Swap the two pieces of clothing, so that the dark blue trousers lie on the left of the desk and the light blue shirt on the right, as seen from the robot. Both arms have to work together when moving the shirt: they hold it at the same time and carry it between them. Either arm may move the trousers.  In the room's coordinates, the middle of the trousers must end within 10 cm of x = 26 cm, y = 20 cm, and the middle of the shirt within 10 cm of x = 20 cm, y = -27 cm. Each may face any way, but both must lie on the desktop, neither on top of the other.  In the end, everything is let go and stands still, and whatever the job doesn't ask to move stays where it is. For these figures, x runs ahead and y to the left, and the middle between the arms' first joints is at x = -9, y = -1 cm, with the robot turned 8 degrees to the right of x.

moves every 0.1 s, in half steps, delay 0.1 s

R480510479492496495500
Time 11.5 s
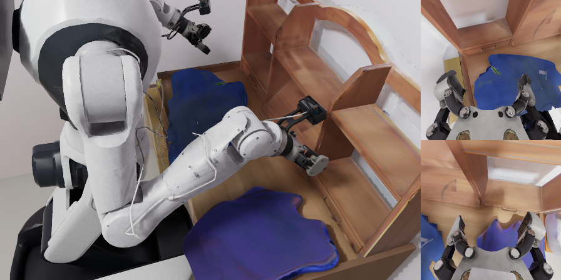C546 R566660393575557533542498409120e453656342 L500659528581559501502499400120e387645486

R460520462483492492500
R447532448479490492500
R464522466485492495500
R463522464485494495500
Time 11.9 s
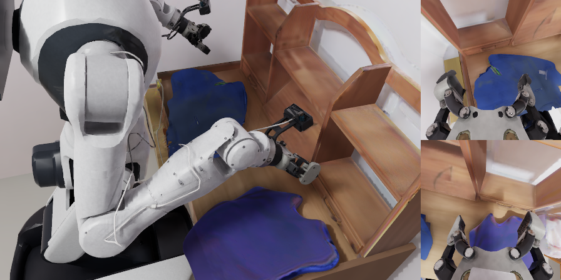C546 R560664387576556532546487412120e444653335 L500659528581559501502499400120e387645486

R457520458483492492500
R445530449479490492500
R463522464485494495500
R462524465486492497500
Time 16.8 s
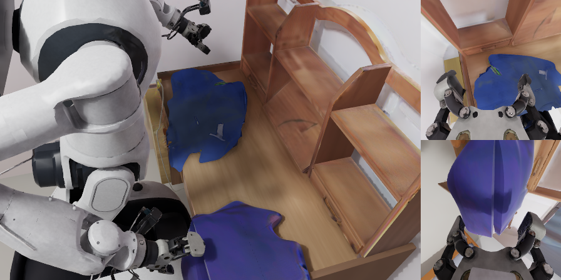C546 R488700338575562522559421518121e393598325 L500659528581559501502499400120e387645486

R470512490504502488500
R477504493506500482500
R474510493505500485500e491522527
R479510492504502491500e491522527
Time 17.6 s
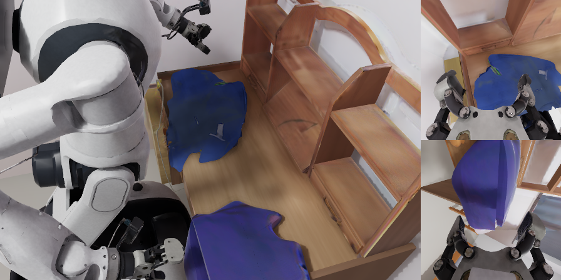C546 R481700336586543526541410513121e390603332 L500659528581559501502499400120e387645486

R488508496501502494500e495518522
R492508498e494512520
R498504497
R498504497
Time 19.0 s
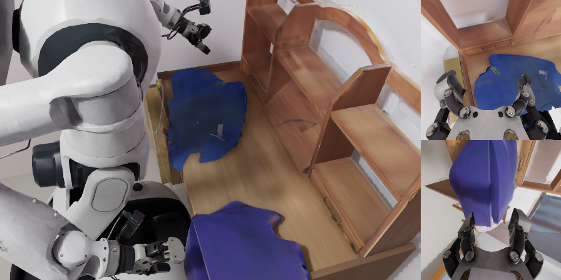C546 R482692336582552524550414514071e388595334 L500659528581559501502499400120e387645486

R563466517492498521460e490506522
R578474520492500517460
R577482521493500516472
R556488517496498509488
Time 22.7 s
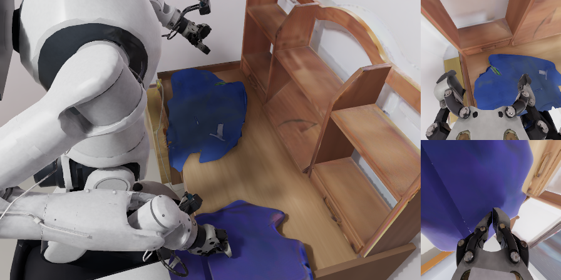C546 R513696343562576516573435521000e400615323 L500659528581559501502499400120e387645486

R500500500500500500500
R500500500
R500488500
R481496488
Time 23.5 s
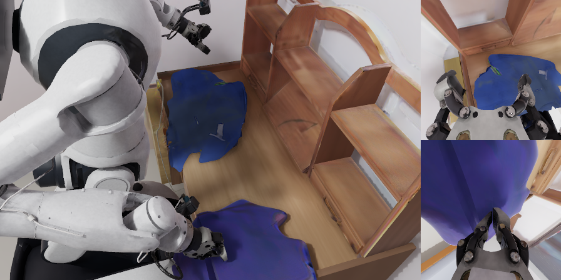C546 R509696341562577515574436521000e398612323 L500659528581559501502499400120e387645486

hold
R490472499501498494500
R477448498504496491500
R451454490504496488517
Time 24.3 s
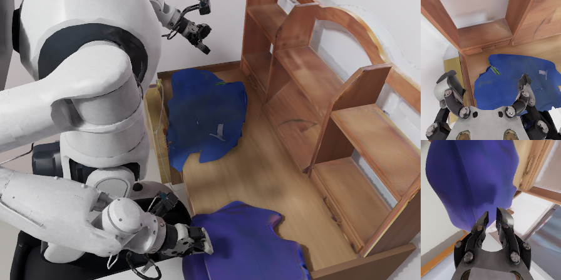C546 R499685340571567521564426520020e389597332 L500659528581559501502499400120e387645486

R432510481506502487516
R432522481505502485539e483500553
R433532483506502480537e487524555
R442536482507504484524
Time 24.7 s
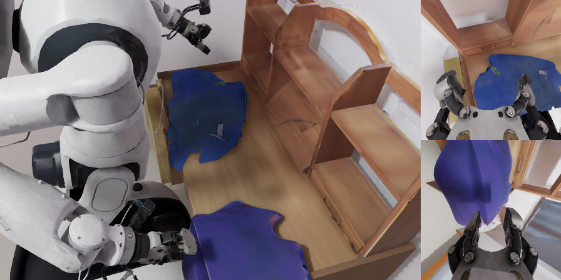C546 R487686337580555524552416517062e385595342 L500659528581559501502499400120e387645486

R447538483507502484540
R446542484508502479537
R449544487507502484526e507552515
R465556489507500481513e516572511
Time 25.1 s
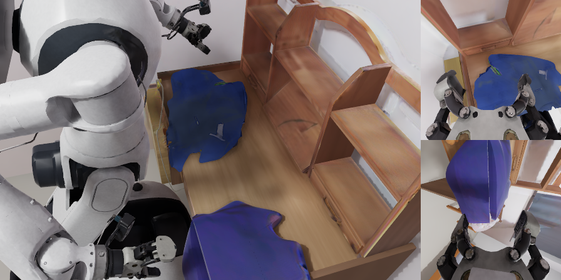C546 R476693334587542526540409513109e385602346 L500659528581559501502499400120e387645486

R479558489507502477507
R486550492505502485500
R494542499504500488500
R499538498504500488500
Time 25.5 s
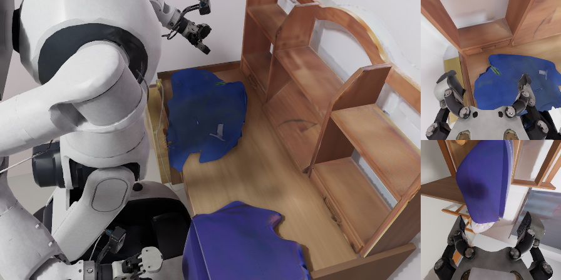C546 R471702332592529527527404509119e389615346 L500659528581559501502499400120e387645486

R500538500505500490500e528560515
R500532500504500491500e526556524
R504524495502504492500
R503516498
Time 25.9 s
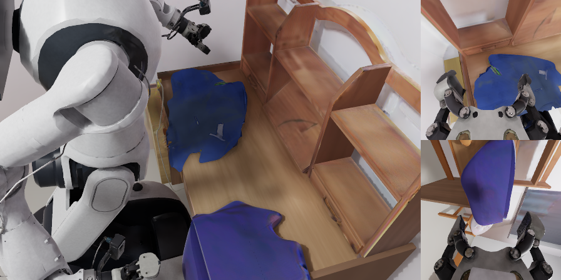C546 R470708332594521528520402507119e394625347 L500659528581559501502499400120e387645486

R502512499502500496500
R500512500e519532523
R502516499501500494500e522536528
R502514496501504494500
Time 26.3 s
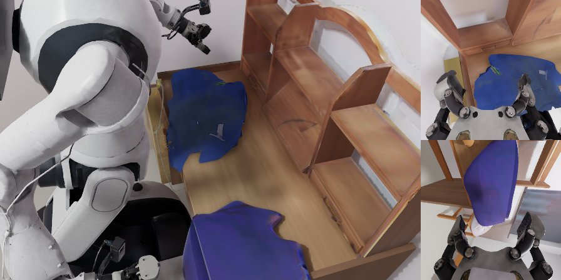C546 R470711332594519529518402506119e397629349 L500659528581559501502499400120e387645486

R504514495501502494500
R502508499e515520512
R504504495
hold
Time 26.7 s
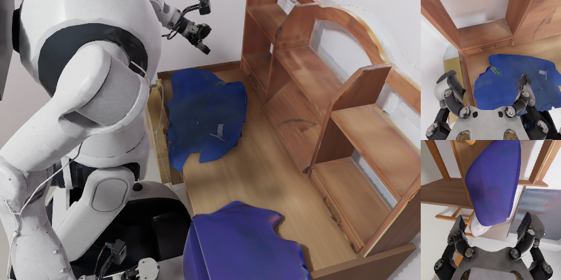C546 R470713332595516528515401505119e400634352 L500659528581559501502499400120e387645486

hold
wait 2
R514480496501492513500
R525460491500484526500
R529440486495482529500
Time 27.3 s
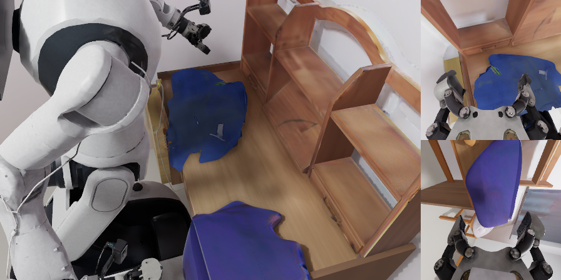C546 R472712332592522532522402504119e398631352 L500659528581559501502499400120e387645486

R530438491495482529500
R534430498494486525500
R536424501492490521500
R543420509489498521500
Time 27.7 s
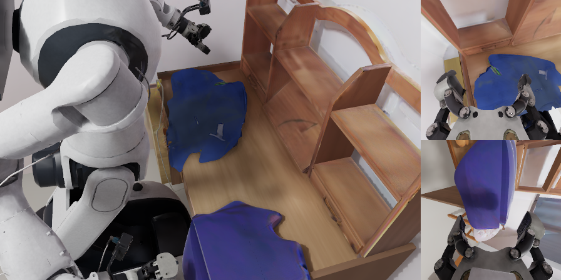C546 R479700330583540539540409510119e391619350 L500659528581559501502499400120e387645486

R549420514487502520500
R565424525485506517500e478440499
R577430530482512516500e486452492
R574448536485508517500
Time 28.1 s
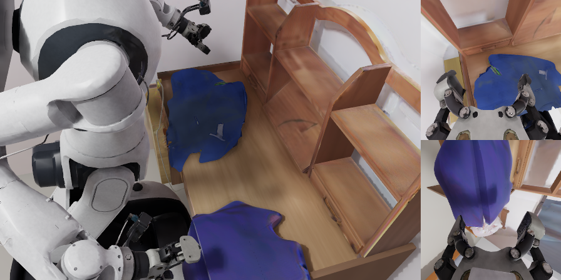C546 R491685332577556531554417515119e386609350 L500659528581559501502499400120e387645486

R569462535488506515500
R566472530490506514500
R571482531491502515500e528534435
R575494529492498517500e547548409
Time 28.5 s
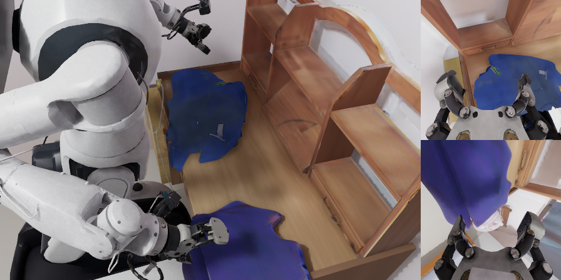C546 R504680337570568520566427518119e388610346 L500659528581559501502499400120e387645486

R575498533493496519500
R550494523497498507500
R553494524497498507500e555544445
R556508522494500518500e585562433
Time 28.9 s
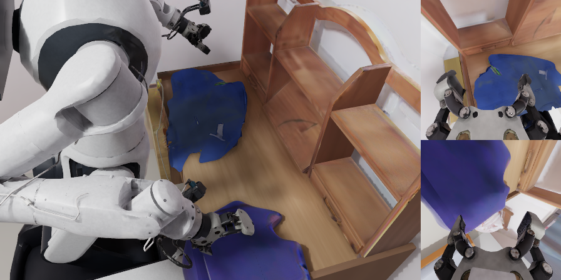C546 R515680341562577517574436521119e398620331 L500659528581559501502499400120e387645486

R576504531494496518500
R553498521498498508500
R548506517493494511500e611478395
R556516522493498519500e649468388
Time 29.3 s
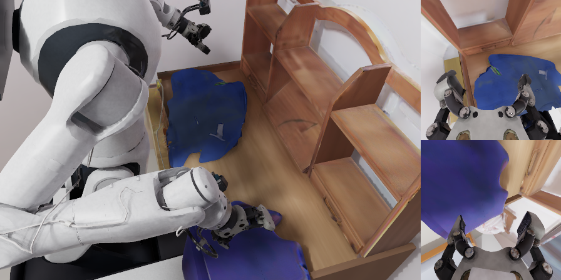C546 R526681345553583515580445522119e417626315 L500659528581559501502499400120e387645486

R559514520492496517500e650474411
R554516516492496514500e626490449
R548518513495498510500
R537514510497498507500
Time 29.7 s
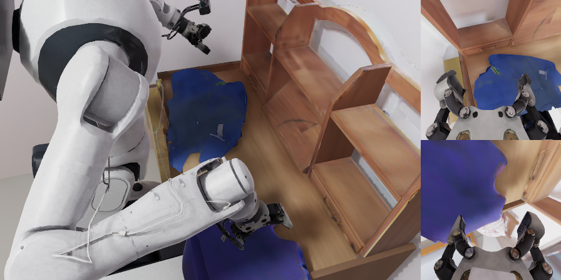C546 R536685348543589512586455525119e441622300 L500659528581559501502499400120e387645486

R530512510497498507500e567476479
R525512506497500507500e567460475
R522512501496500505500
R515512502
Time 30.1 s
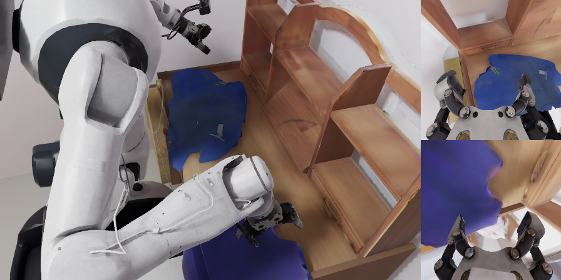C546 R542687350539591511588459525119e454618297 L500659528581559501502499400120e387645486

R514508503499500503500e544462487
R508506502e545448481
R508506497
R503512501498498504500
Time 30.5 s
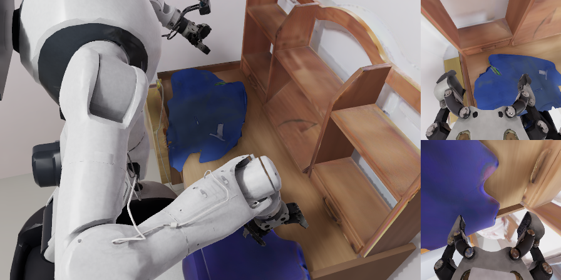C546 R544688351538592511588460525119e462612295 L500659528581559501502499400120e387645486

R509508504e543462494
R509504504e545454493
R502504496
R499504498
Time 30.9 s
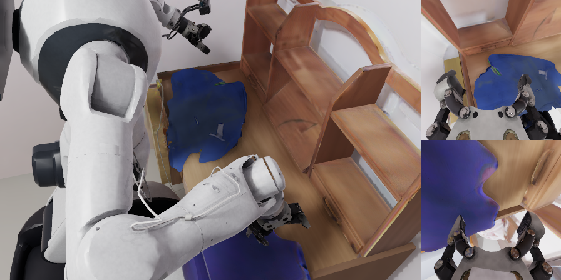C546 R546689351537592511589461526119e468606294 L500659528581559501502499400120e387645486

hold
hold
hold
hold
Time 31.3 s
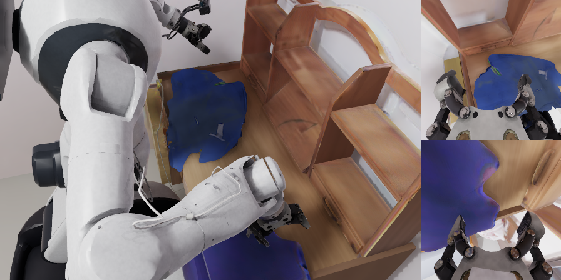C546 R546690351537592511589462526119e468606294 L500659528581559501502499400120e387645486

R497506499
R500514500
R503518501e515496502
R506518501e517500504
R504512500
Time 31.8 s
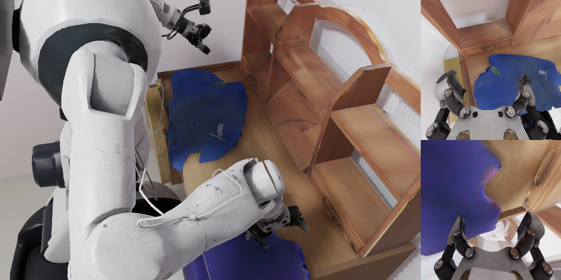C546 R546693351537592511589462526119e469606294 L500659528581559501502499400120e387645486

R503510501
R504508502
R501508502
R500508500
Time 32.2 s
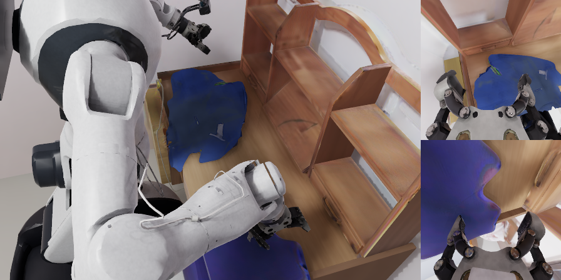C546 R547694352537592511588461526120e470607295 L500659528581559501502499400120e387645486

R499508498
R503506501e511500503
R508504502e512504504
R511502503
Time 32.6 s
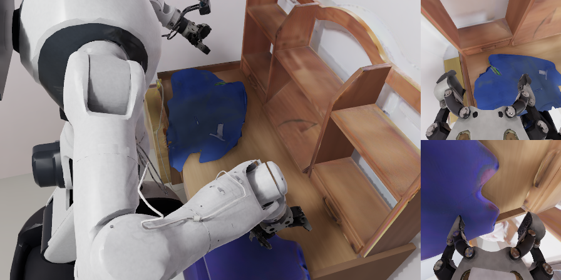C546 R548694352537592511588461526121e471608295 L500659528581559501502499400120e387645486

R514502503
R518504506
R519502504
R517498504e518502506
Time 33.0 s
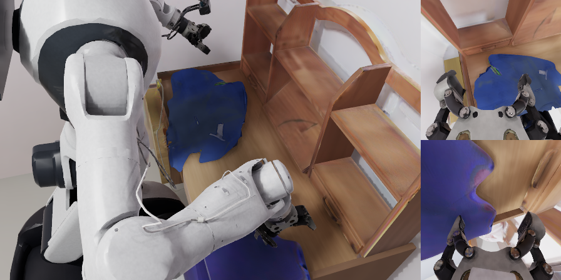C546 R551694353537592511589462526121e472611296 L500659528581559501502499400120e387645486

R517500504e520498506
R519502504
R523504507
R523502507
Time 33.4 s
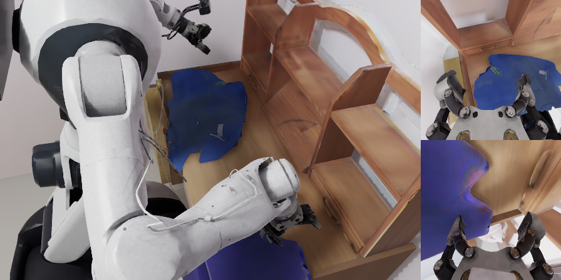C546 R554694354536593510589462527121e474613298 L500659528581559501502499400120e387645486

R522506505e521508511
R520506506e522502510
R500500500
R500500500
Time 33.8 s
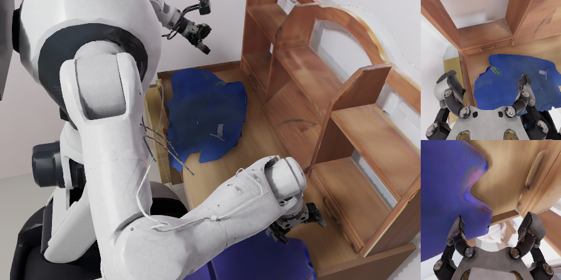C546 R558694355537592510589462526121e476615299 L500659528581559501502499400120e387645486

R493502497
hold
hold
Re495514503
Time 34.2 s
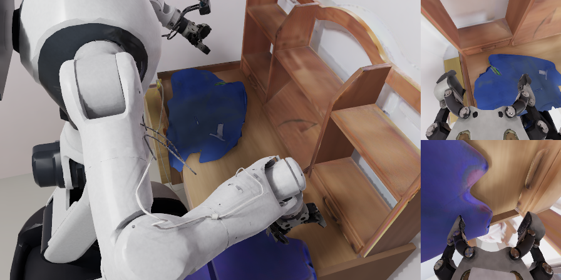C546 R557694355537592510589462526120e476613299 L500659528581559501502499400120e387645486

hold
R501504502e504500502
R501504502e507496500
R500504500
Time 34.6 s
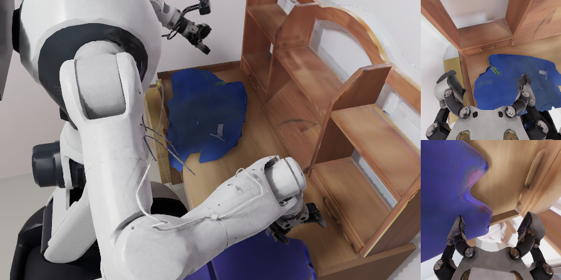C546 R557694355537592510589462526121e476614299 L500659528581559501502499400120e387645486

hold
R498502501
hold
R500502500
hold
R504502502
R509500504
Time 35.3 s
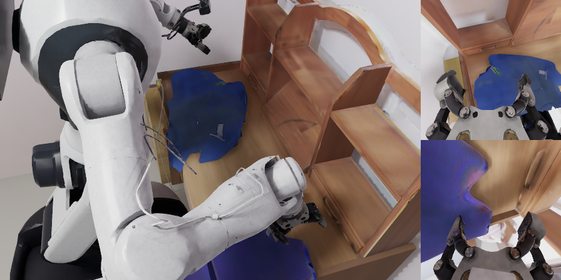C546 R557694355537592510589462526121e477613299 L500659528581559501502499400120e387645486

R512500504e515498505
R514502503e517494504
R514502503
R514502503
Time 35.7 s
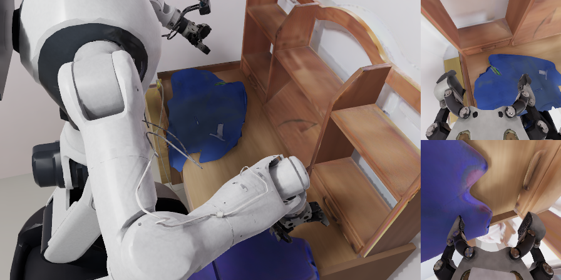C546 R559694355537592511589462526121e479613300 L500659528581559501502499400120e387645486

R511500503
R511500503
R509500504e514494503
R509500504e514492503
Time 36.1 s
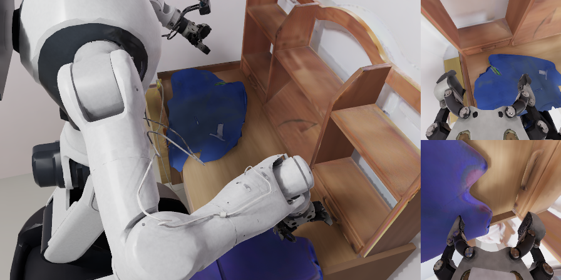C546 R561694356537592511589462526121e480615301 L500659528581559501502499400120e387645486

R506500501
hold
hold
R503502501
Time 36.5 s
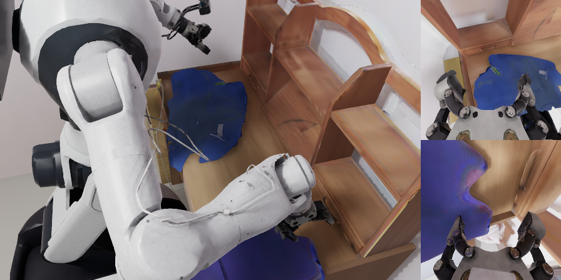C546 R562694356537592510589462526121e481613301 L500659528581559501502499400120e387645486

R503504501
R503504501
R500500500
hold
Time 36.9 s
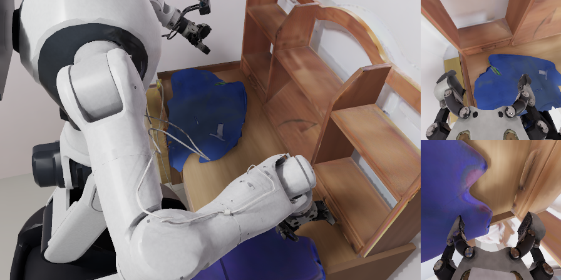C546 R563694356537592511589462526121e481614301 L500659528581559501502499400120e387645486

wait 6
R503500501
R503502501
R509504504
R515504505
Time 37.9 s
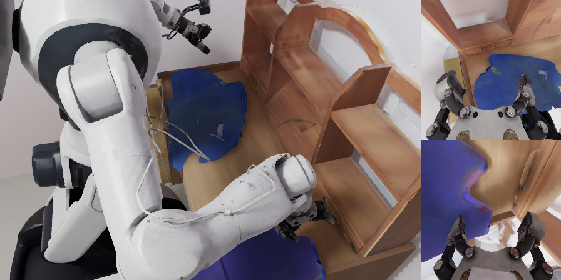C546 R563694356537592510589462526121e482614301 L500659528581559501502499400120e387645486

R518502506e514500508
R518504506e517498508
R518502503
R517500504
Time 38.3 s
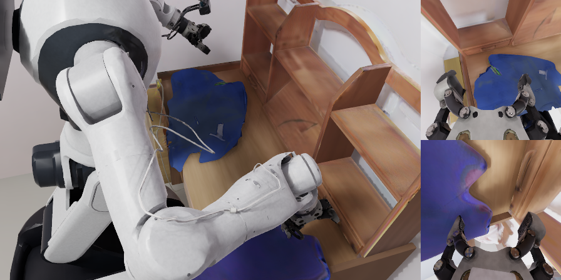C546 R566694357537592511589462526121e484615303 L500659528581559501502499400120e387645486

R509502504
R509500504
R511500503e512492504
R512500504e514490503
